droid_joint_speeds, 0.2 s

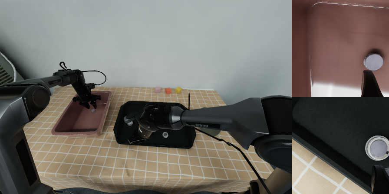R joints 57 111 -70 -10 41 32, 242 26 51, 22 13 -97, 54 -84 1, 18. L joints 8 122 -94 -1 62 0, 436 336 51, 6 0 -100, 9 -100 0, 35. Camera -2 13 534, 73 -1 -68, -1 -100 0

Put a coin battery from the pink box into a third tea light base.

[0.00, -0.01, 0.01, 0.00, 0.00, 0.00, 0.87, 0.00, 0.00, 0.00, 0.00, 0.01, 0.00, 0.65]
